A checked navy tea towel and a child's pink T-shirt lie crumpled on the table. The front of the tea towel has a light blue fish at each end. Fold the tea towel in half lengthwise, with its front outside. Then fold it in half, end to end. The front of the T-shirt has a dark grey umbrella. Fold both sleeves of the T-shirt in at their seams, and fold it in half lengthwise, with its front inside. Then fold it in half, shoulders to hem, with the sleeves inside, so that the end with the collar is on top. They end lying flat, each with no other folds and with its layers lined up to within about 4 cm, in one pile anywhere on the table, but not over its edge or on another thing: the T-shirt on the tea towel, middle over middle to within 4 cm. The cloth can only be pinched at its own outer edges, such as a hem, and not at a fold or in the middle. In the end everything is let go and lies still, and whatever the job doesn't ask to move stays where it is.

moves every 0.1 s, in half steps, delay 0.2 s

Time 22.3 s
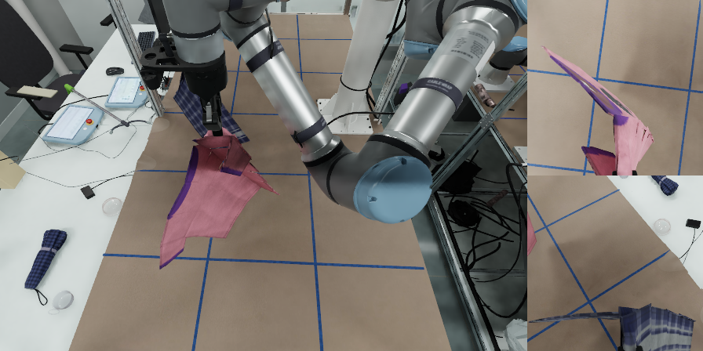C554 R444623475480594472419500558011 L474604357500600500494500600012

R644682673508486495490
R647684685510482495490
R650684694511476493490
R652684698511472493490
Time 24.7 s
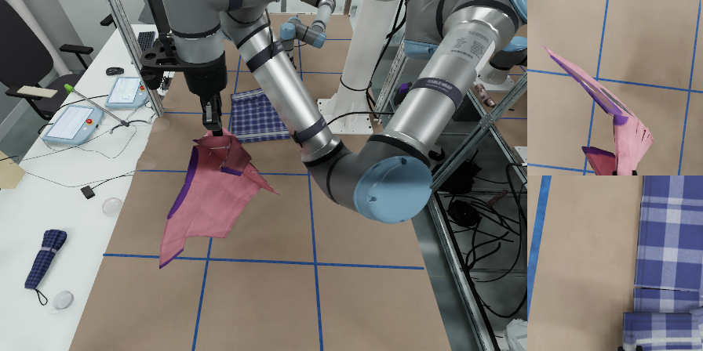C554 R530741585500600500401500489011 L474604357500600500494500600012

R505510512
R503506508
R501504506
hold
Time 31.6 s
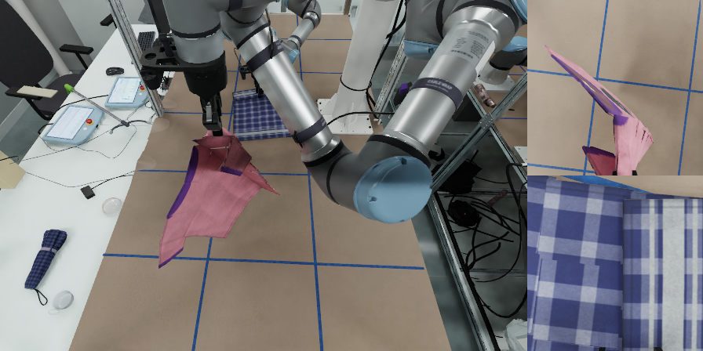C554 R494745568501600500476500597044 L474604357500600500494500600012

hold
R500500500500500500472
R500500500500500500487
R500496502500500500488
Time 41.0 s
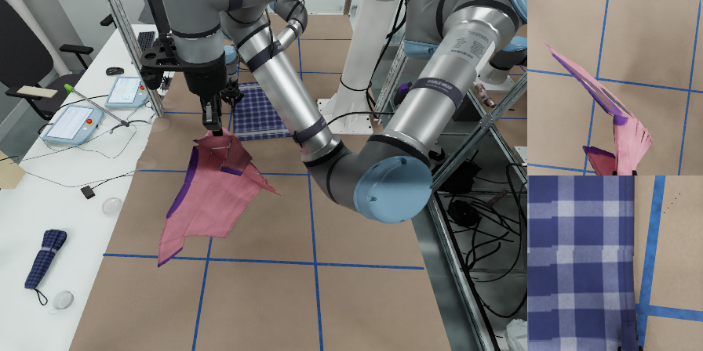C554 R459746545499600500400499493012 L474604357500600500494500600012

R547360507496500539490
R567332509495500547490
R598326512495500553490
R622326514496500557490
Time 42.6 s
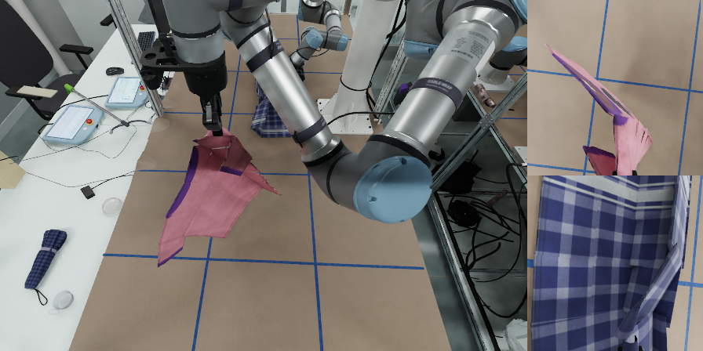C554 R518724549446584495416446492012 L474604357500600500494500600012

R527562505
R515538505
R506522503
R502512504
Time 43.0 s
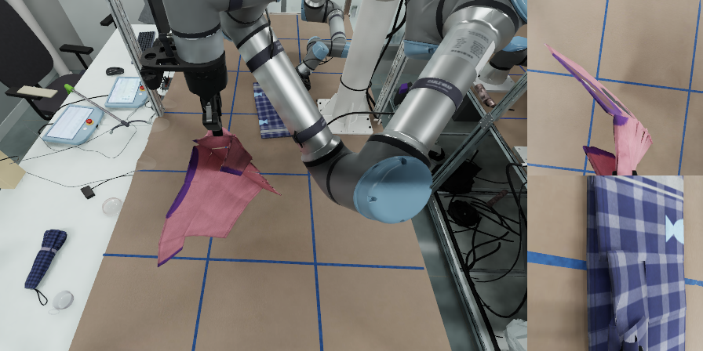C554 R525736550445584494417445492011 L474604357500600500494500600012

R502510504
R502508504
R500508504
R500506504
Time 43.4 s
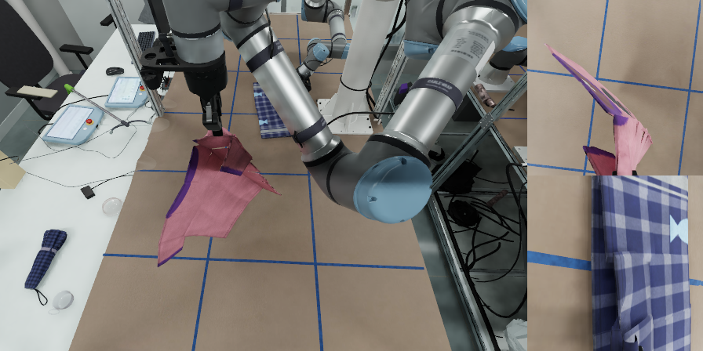C554 R526737550445583494417445492011 L474604357500600500494500600012

R500506504
R500506502
R500506502
R500506502
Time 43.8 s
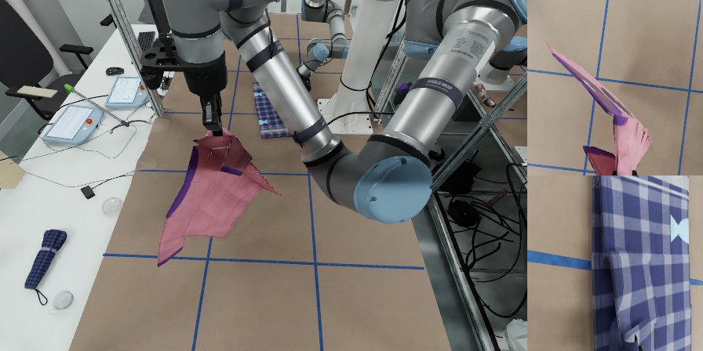C554 R526737550445583494417445492011 L474604357500600500494500600012

R500504502
hold
hold
hold
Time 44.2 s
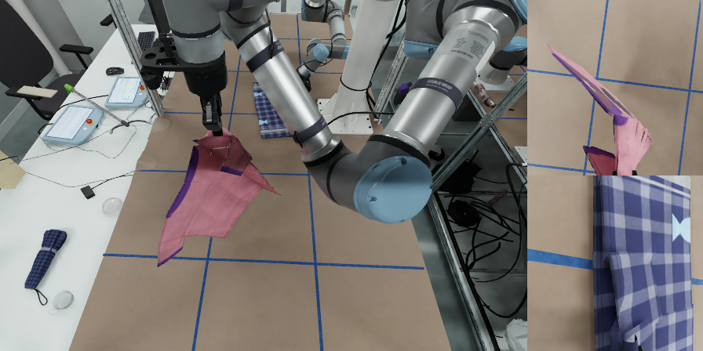C554 R526738550445583494417445492011 L474604357500600500494500600012

R500502502502500500532
R500502500502500500532
R500502502502500500532
R500500500502500500532
R500498498500500500520
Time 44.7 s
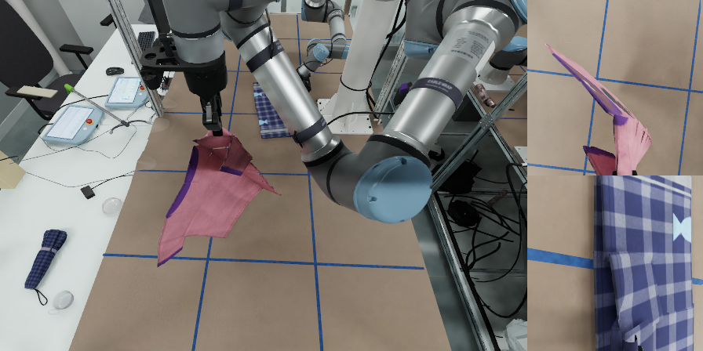C554 R526738551445584495417445492017 L474604357500600500494500600012

R500498498500500500505
hold
hold
hold
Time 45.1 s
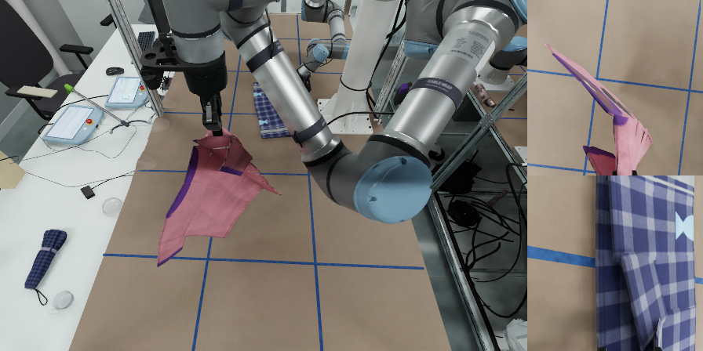C554 R526738551446584495417445492043 L474604357500600500494500600012

hold
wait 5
R502490500
R506480499
R507460513495510494500
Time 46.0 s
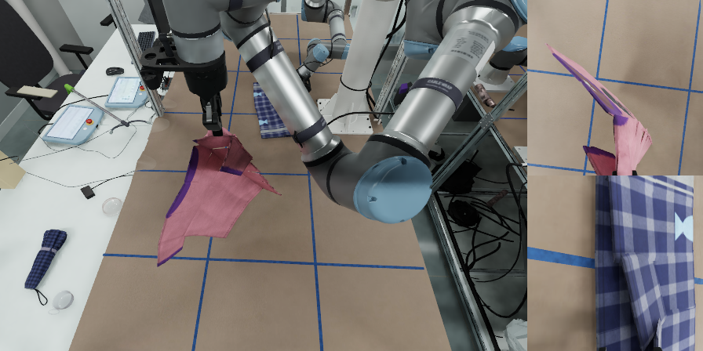C554 R526738551446584495417445492043 L474604357500600500494500600012

R509444527491520491500
R492436565478546478500
R473434597467572469500
R451448635457602456500
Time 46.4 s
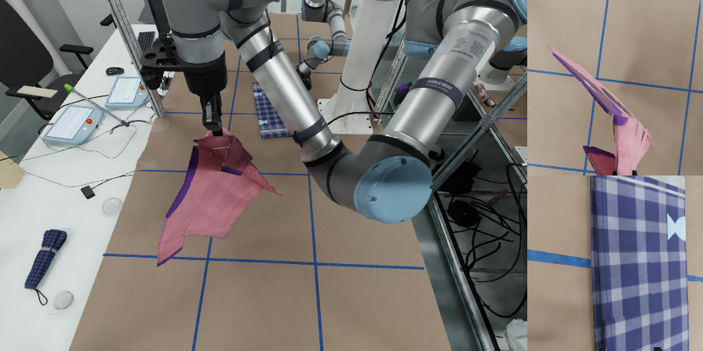C554 R527734551447585495415447496043 L474604357500600500494500600012

R433464661451626449500
R421488681452644442500
R414506691456654440500
R414532689464658441500
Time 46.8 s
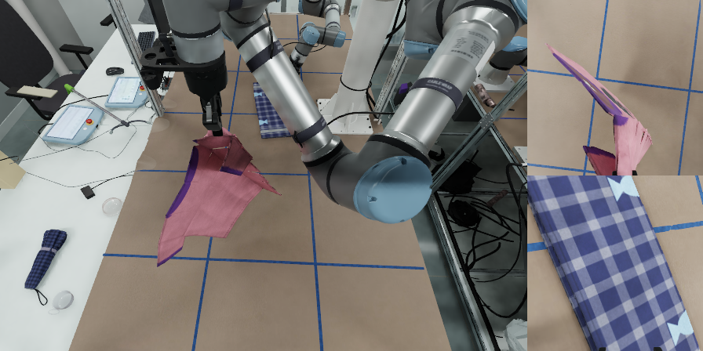C554 R522728566460592498414463536043 L474604357500600500494500600012

R414554687472658442500
R426574662483638451500
R437590639490616459500
R455590599495582470500
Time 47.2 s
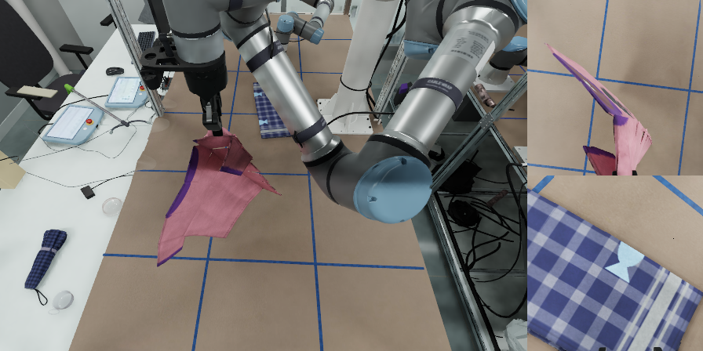C554 R512731588484599500449491585043 L474604357500600500494500600012

R472586565498552480500
R484568540499530488500
R490550521499516494500
R493530511500508498500
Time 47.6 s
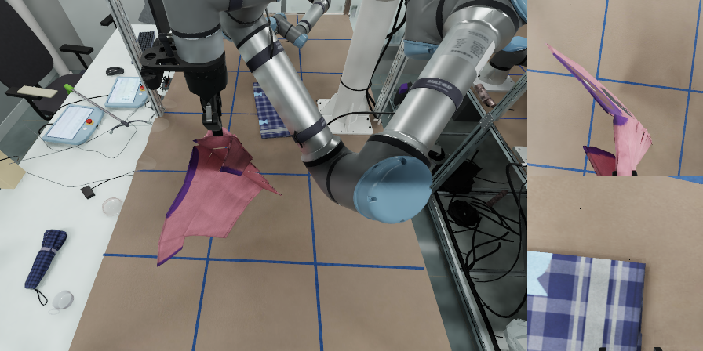C554 R506741601499600501484499599043 L474604357500600500494500600012

R497518506
R496510504
R498506502
R498504502
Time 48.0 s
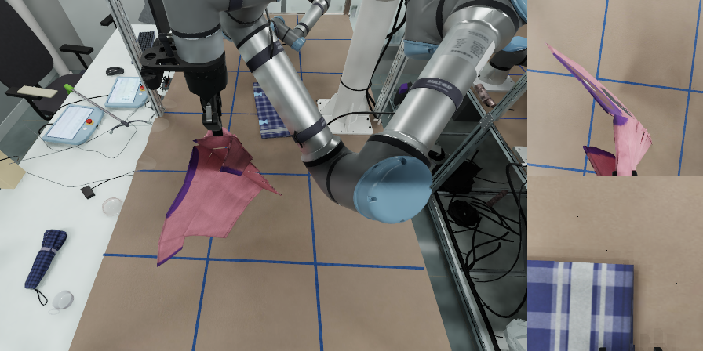C554 R505746602500600500489500599043 L474604357500600500494500600012

hold
hold
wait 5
R502500500500500500460
R502500500500500500460
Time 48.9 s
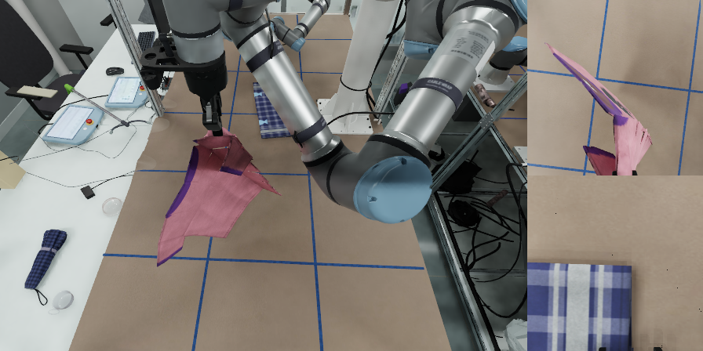C554 R505746603500600500490500599043 L474604357500600500494500600012

R502500500500500500460
hold
R502500502500500500472
R502496504500500500485
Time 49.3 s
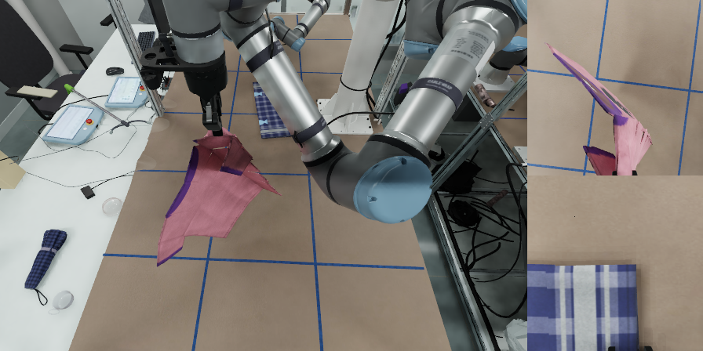C554 R505746602500600500490500599021 L474604357500600500494500600012

R502496504500500500488
R500496502500500500488
R500496502500500500488
hold
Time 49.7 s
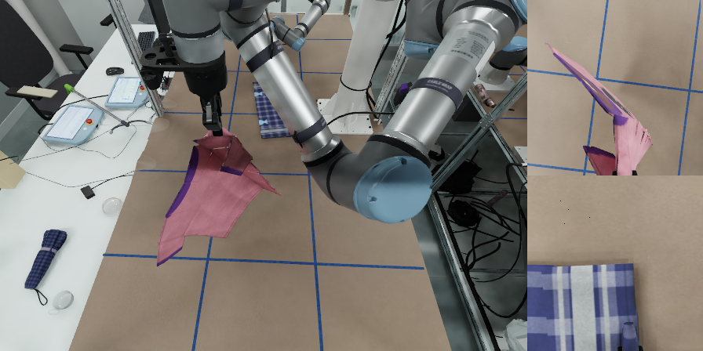C554 R505746603500600500490500599012 L474604357500600500494500600012

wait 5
R500500500
hold
R500490496
R499478494504500500490
R500438484510500501490
R501402474516500502490
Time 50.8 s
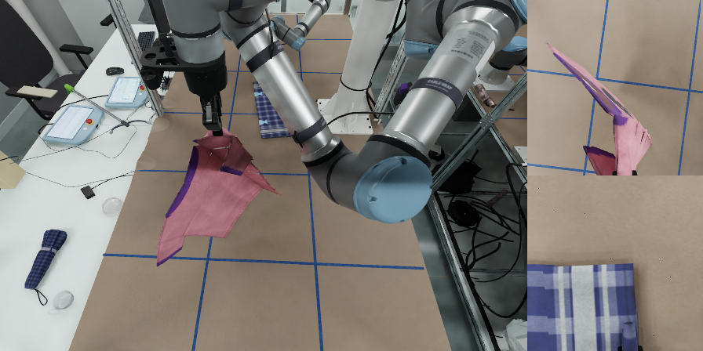C554 R505745603500600500490500599012 L474604357500600500494500600012

R503356453524500504490
R508322435531500505490
R511306406535500505490
R515300384539498504490
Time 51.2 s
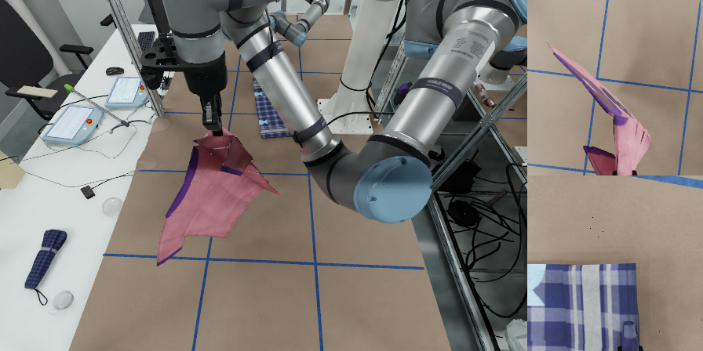C554 R505735600499600507490493599012 L474604357500600500494500600012

R522314355539498504490
R524326333539498504490
R528350310537498504490
R530372292535498505490
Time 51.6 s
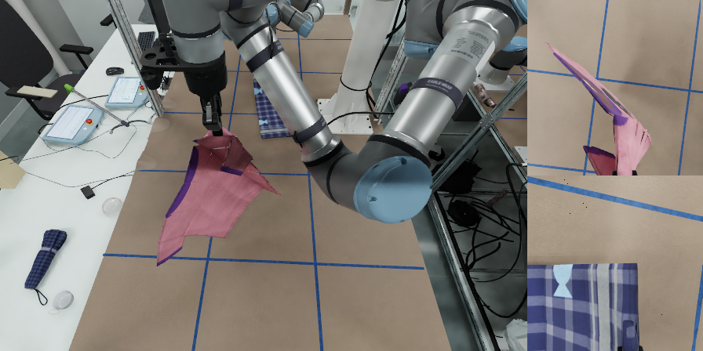C554 R506712587498598522490478597012 L474604357500600500494500600012

R530404278531498505490
R531428266526498503490
R533460260522498504490
R532488256518498502490
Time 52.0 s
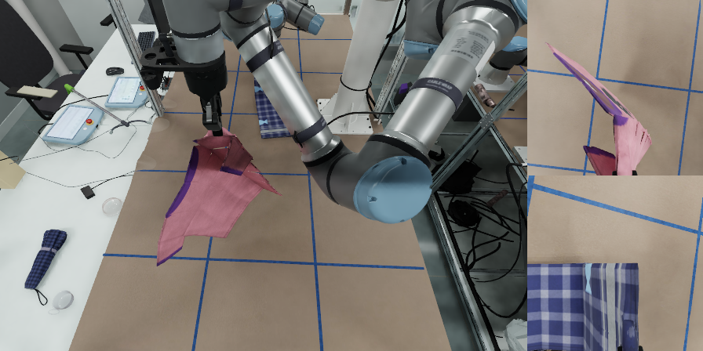C554 R509697563496593536490464593012 L474604357500600500494500600012

R532524258512498501490
R533552262508498499490
R532590274500498500490
R529618288494498499490
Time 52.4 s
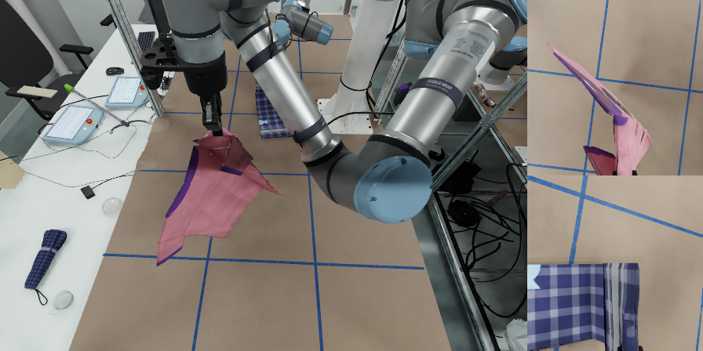C554 R512695535495590543490457589012 L474604357500600500494500600012

R526646317490498497490
R525666343486498497490
R520664379484500498490
R517660408484500498490
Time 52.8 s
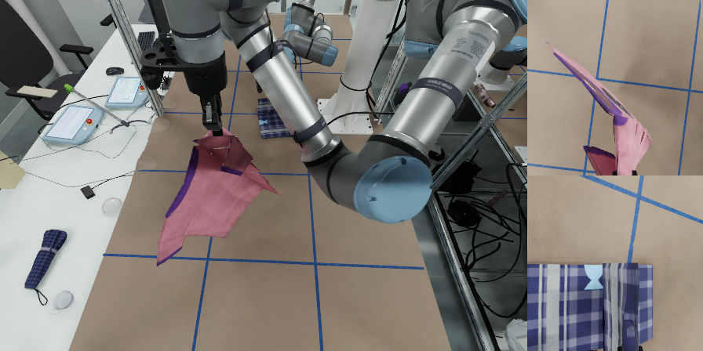C554 R515708509495591542489458590012 L474604357500600500494500600012

R514628438488500497490
R510598459490500497490
R508564475494500499490
R509542487
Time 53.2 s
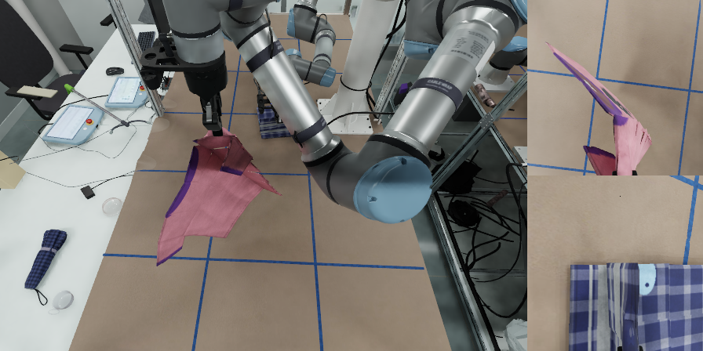C554 R516726497495593536489463592012 L474604357500600500494500600012

R500500500
R500500500
R500492498
R500492498
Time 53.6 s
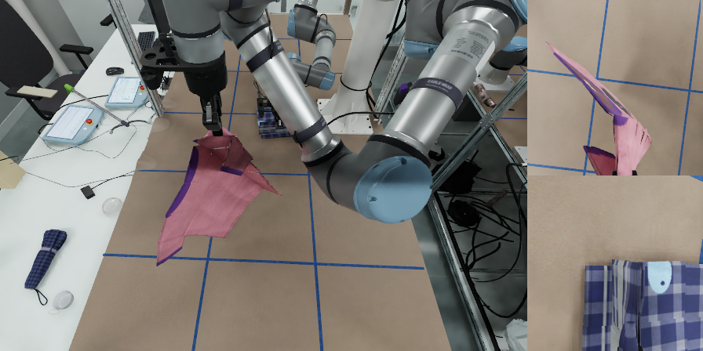C554 R516728495496594534489466593012 L474604357500600500494500600012

R500492498
R500494498
R500494496
R500494496
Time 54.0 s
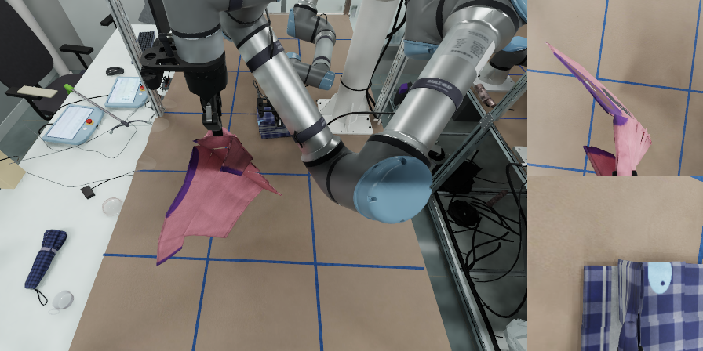C554 R516728495496594535489465593012 L474604357500600500494500600012

R500496496
hold
hold
hold
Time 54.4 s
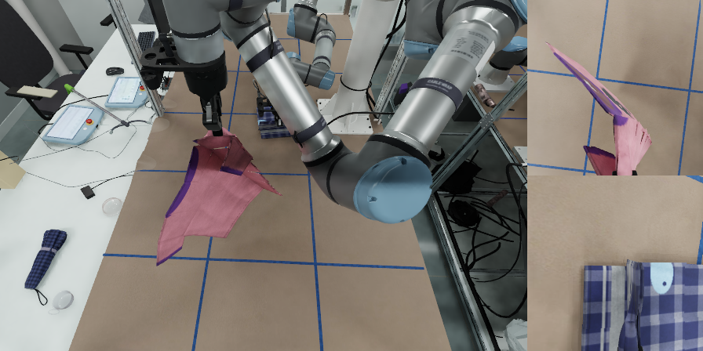C554 R516727495496594535489465593012 L474604357500600500494500600012

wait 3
R500504498502500502490
R502506496504500502490
R503512488512500503490
R504518481520500504490
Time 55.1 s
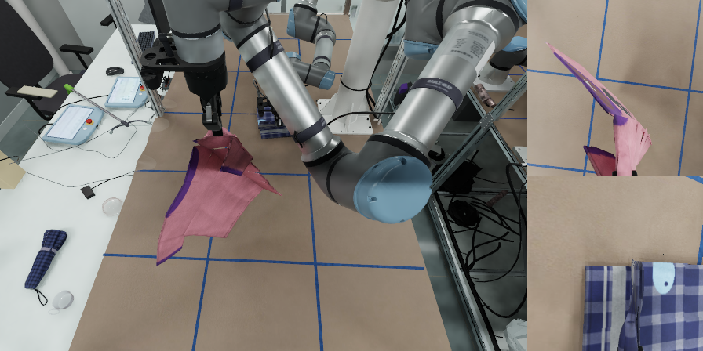C554 R516727494496594534489465593012 L474604357500600500494500600012

R508524475526500503490
R507528473530500503490
R506526477526500503490
R506522481522500502490
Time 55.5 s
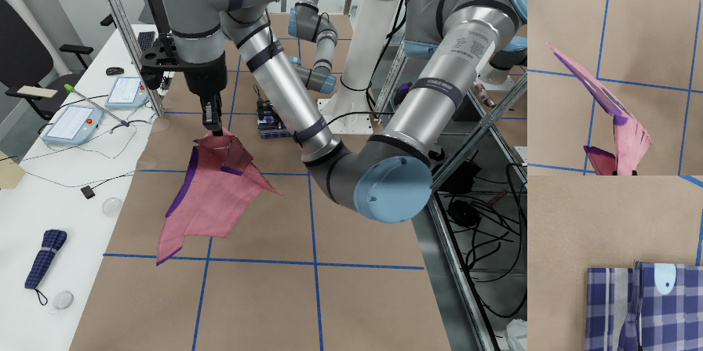C554 R516729493495591541489459590012 L474604357500600500494500600012

R505514489514500501490
R505510493510500501490
R506506497
R506504497
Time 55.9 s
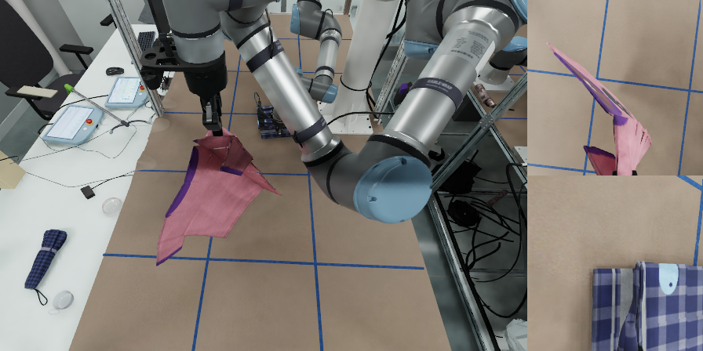C554 R516731490494587550490450586012 L474604357500600500494500600012

R504502498
R504502498
R504500500
hold
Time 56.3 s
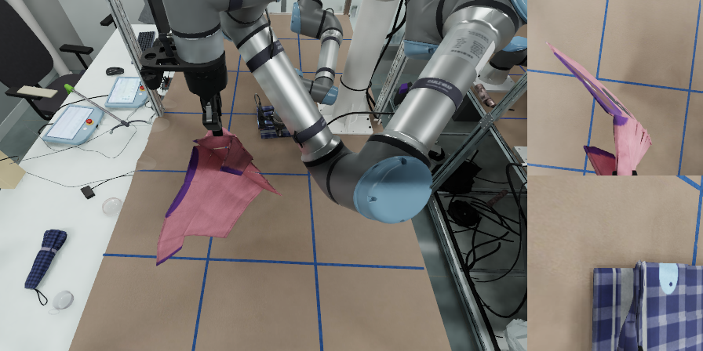C554 R516732490494586551490448585012 L474604357500600500494500600012

hold
hold
hold
hold
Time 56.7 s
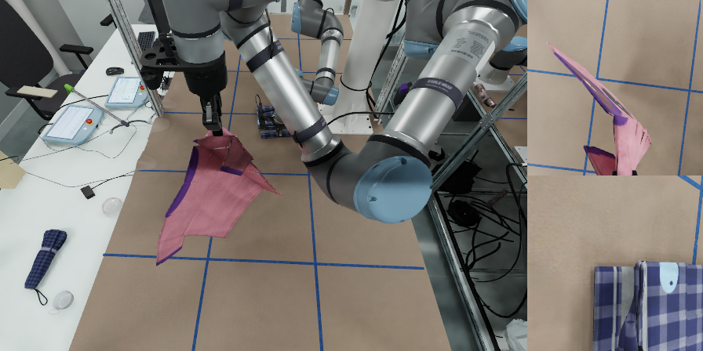C554 R517732490494586551490448585012 L474604357500600500494500600012

R498504502
R498504504
hold
hold
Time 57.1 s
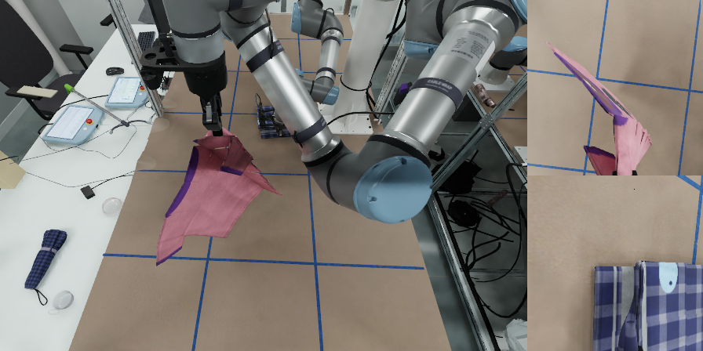C554 R517731490494586551490448585012 L474604357500600500494500600012

hold
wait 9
R502498498500500500532
R502498498500500500532
R502500498500500500532
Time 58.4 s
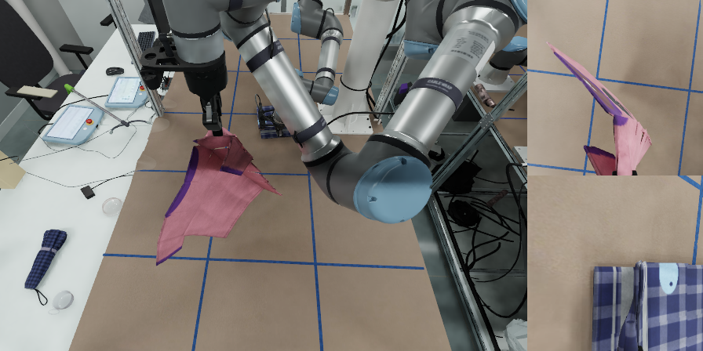C554 R516732490494586551490448585012 L474604357500600500494500600012

R502500498500500500532
R502498498498500500520
R502498498498500500505
hold
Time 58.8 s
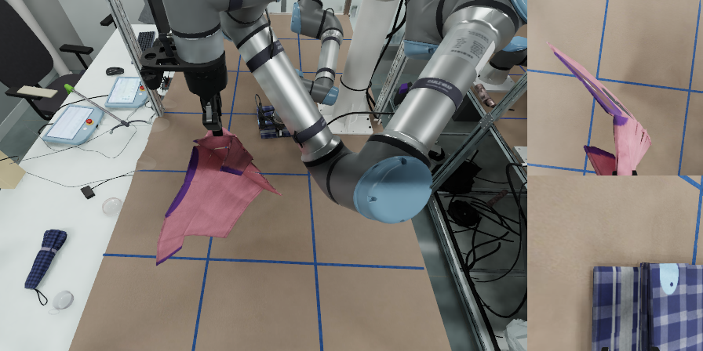C554 R516732490494585552490448585041 L474604357500600500494500600012

hold
R500504504
R500504504
R500504502
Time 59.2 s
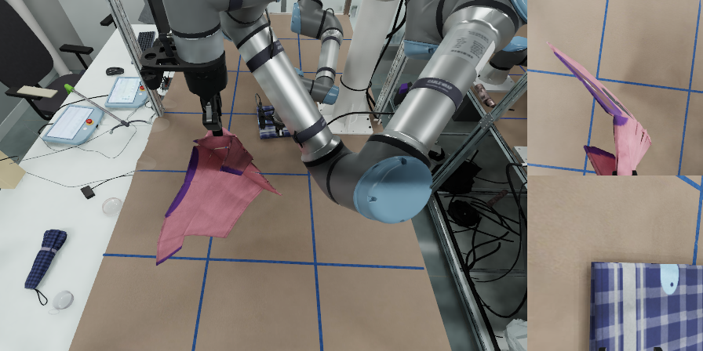C554 R516731490493586551490449585044 L474604357500600500494500600012

hold
hold
hold
hold
R500490496 L495500515
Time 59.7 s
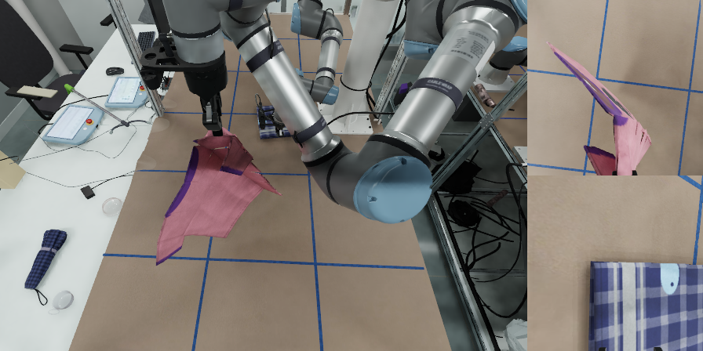C554 R517732490494586551490449585044 L474604357500600500494500600012

R501480492 L491500531
R502460500 L479500576504500500490
R503442510496498498500 L468500620506500499490
R505436552492498499500 L454500669510500499490
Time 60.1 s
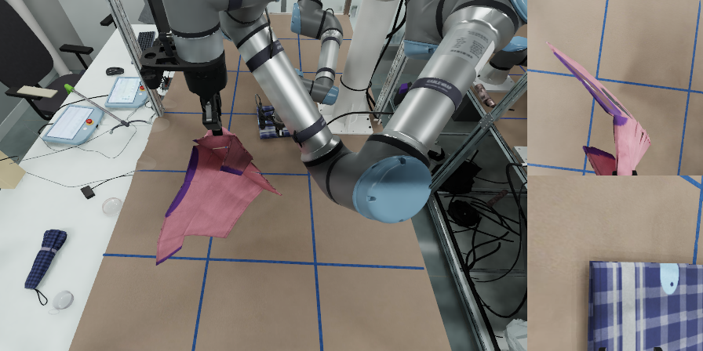C554 R517732490494586551490448585044 L473604358500600500494500600012

R506442600488500497500 L444500706512502499490
R505454656484500498500 L437500733512502499490
R508464700480500498500 L434500748514502501490
R511472730478500498500 L433500756514502501490
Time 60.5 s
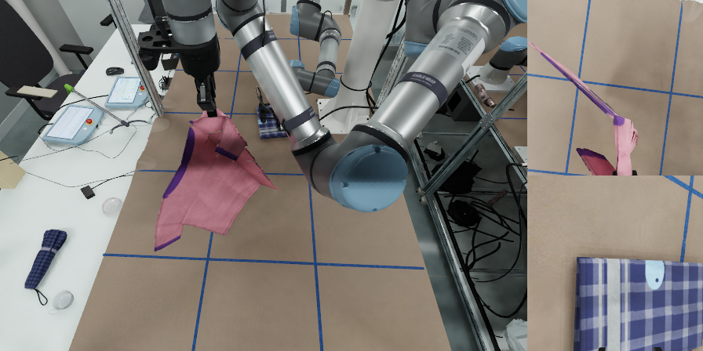C554 R517725495494587549489451587044 L468604376500600504494496600012

R513478750476500498500 L435500760514502501490
R513480758474500497500 L439500763514502501490
R512480762474500497500 L444500765514502499490
R512480762474500497500 L450500766514502499490
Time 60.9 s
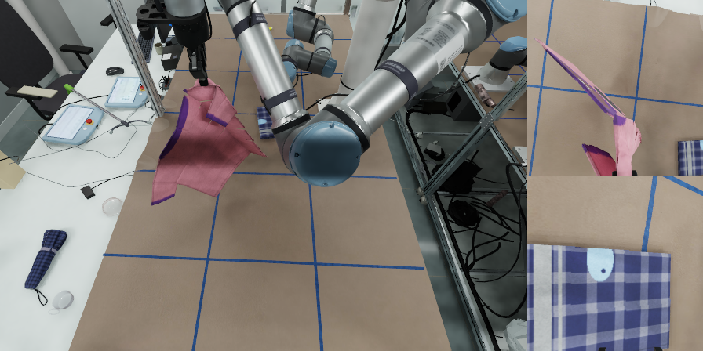C554 R519722520495591541489459591044 L460604406500600509495491599012

R512480760474500497500 L454500768514502499490
R513478758474500499500 L456500768514504501490
R513478758474500499500 L458500767514504501490
R513478758474500499500 L462500769514504501490
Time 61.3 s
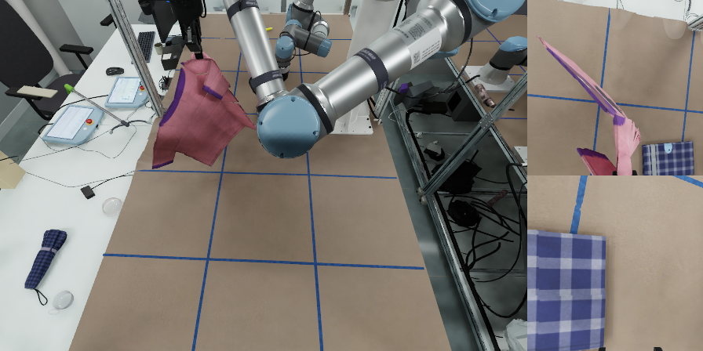C554 R520721551497595530488469594044 L453604437500599515495485599012

R513478756474500497500 L466500769514502501490
R513478754474500497500 L472500770516502500490
R515478750474500497500 L476500772516502498490
R514478748474500499500 L480500771516502498490
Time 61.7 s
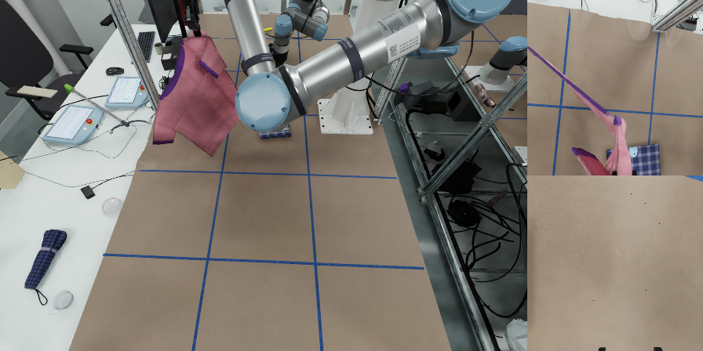C554 R521720582498598520488480597044 L448604469500598520497480598012

R514478744474500499500 L483500773514502499490
R514480728476500498500 L486500771514502501490
R513480712478500498500 L488500770514502501490
R510484668482500498500 L494500768514502501490
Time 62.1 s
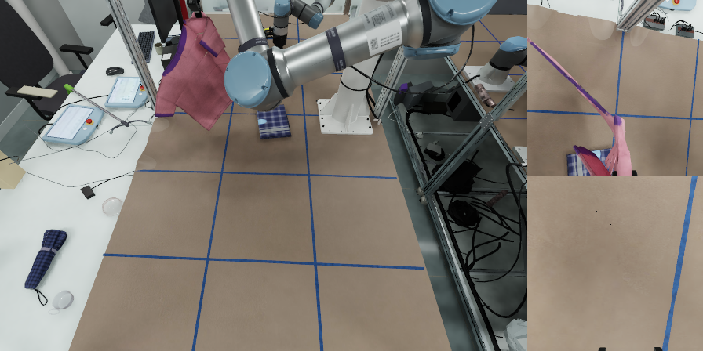C554 R523718612499600509488491599044 L445605501500596526497474596012

R509486630486500499500 L498500765514502501490
R506488584492500499500 L504498761514502501490
R505494550 L507498759514502501490
R503496528 L511498756514502501490
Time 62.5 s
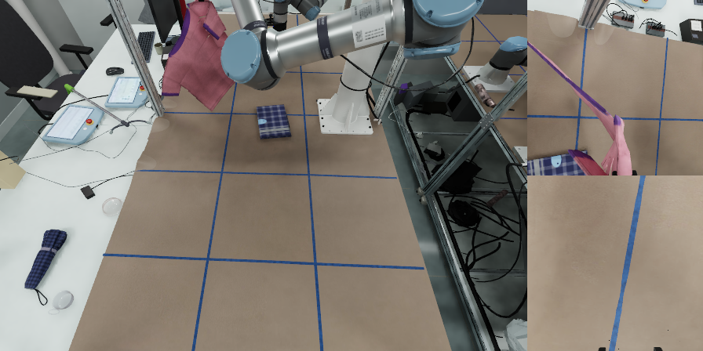C554 R524717633500600501488499599044 L443605533500595532498468595012

R501496514 L513498756514504501490
R499498506 L514498740514502501490
R498498504 L514498724512502501490
L514498680510502501490
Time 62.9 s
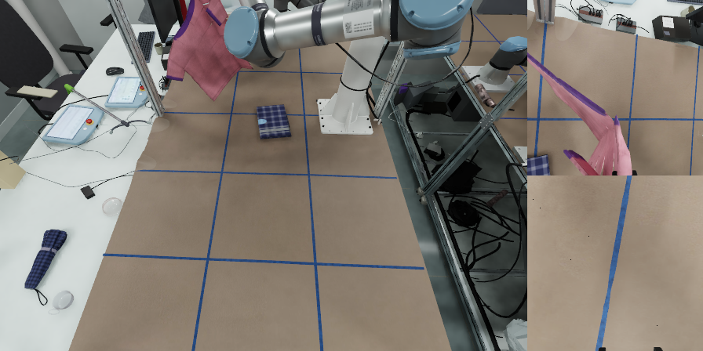C554 R524716638500600500488500599044 L444605563500593537499463593012

L512500640508502499490
L509500592
L507500556
L505500530
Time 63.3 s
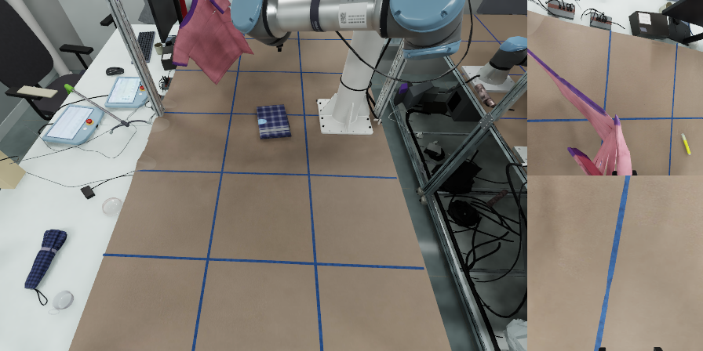C554 R524716638500600500488500599044 L445605586500591541500459591012

L504500516
L503498508
L503498506
L502498504
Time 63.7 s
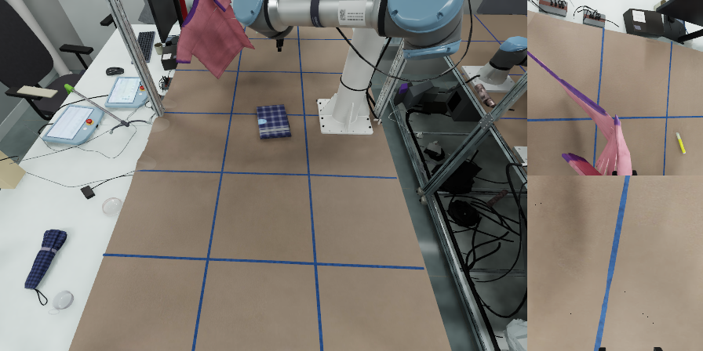C554 R524716638500600500488500599044 L445605591501591542500458591012

hold
hold
hold
hold
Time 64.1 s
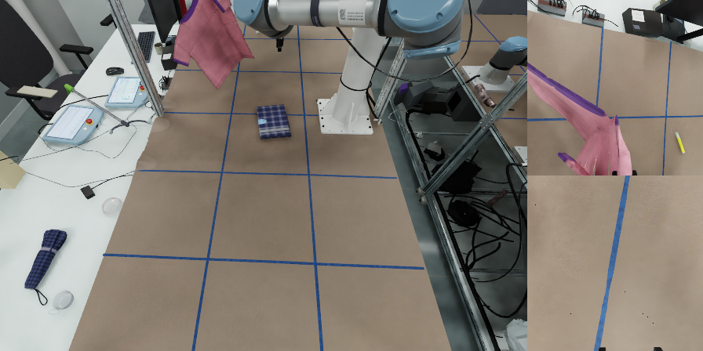C554 R524716638500600500488500599044 L445604591501591542500458591012

hold
hold
hold
hold
